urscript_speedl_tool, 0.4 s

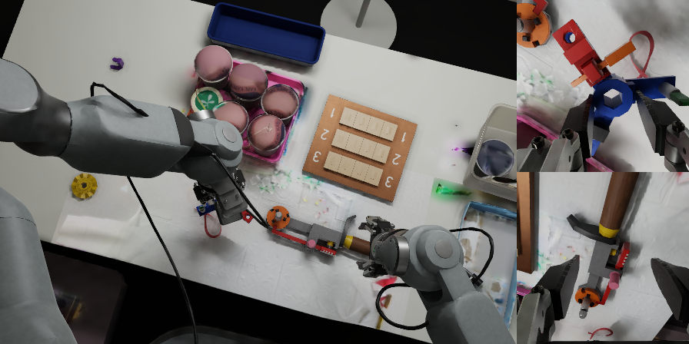R 194 1207 133, -21 97 15, -7 14 -99, 63. L -70 1224 230, 1 100 -3, -92 -1 -39, 35. Camera 1317, 0 97 22, 100 0 0

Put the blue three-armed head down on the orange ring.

speedl(in_tool([-0.002, 0.003, 0.001, 0.00, 0.00, 0.00]), a=5) # right
rq_move(94) # right
speedl(in_tool([0.067, -0.082, -0.040, 0.10, -0.01, -1.30]), a=5) # left
rq_move(255) # left
